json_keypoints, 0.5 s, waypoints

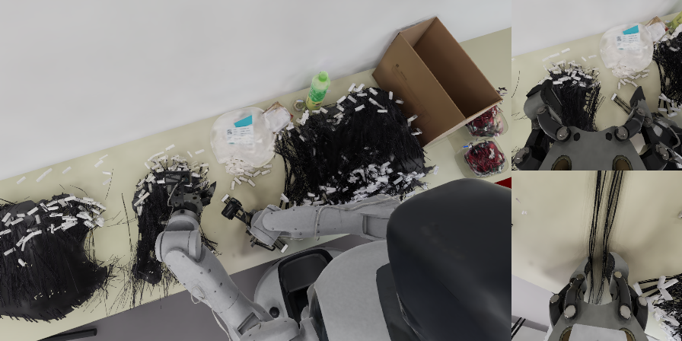R 306 194 11, 21 17 -96, 62 -79 0, 30. L 454 335 208, 77 -24 -60, -29 -96 2, 121. Camera 186 221 1156, 25 -8 -96, -31 -95 0
{"right": {"points": [280.9, 173.9, 127.0, 290.6, 213.8, 11.5, 321.5, 174.5, 11.4]}, "left": {"points": [362.3, 363.5, 280.0, 433.9, 267.4, 209.5, 474.3, 402.1, 207.1]}}

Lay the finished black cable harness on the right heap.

{"right": {"points": [320.2, 75.5, 237.3, 340.9, 100.9, 121.4, 351.9, 84.1, 121.5]}}
